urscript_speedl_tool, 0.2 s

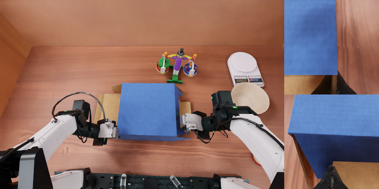R 151 653 161, -63 77 6, 3 -5 100, 0. L -137 675 136, 72 70 -5, -7 0 -100, 3. Camera 752, -4 90 44, 100 4 0

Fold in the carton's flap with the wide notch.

speedl(in_tool([0.050, 0.004, 0.082, -0.01, 0.01, -0.01]), a=5) # right
rq_move(255) # right
speedl(in_tool([-0.002, -0.005, -0.004, -0.01, -0.04, 0.00]), a=5) # left
rq_move(255) # left
